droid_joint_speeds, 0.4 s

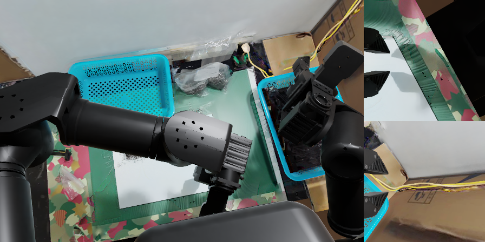R joints 13 -15 -8 -147 -69 47 -85, 395 -359 151, 62 -50 -60, -67 -74 -7, 31. L joints -81 11 -104 -118 -19 -8 -83, 181 -64 50, -1 -2 -100, 48 88 -2, 31. Camera 152 17 773, 26 -5 -97, -19 -98 0

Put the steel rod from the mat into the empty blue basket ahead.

[-0.01, 0.00, 0.00, 0.00, 0.00, 0.00, 0.00, 0.70, 0.14, -0.10, 0.05, 0.05, -0.28, 0.08, 0.07, 0.71]
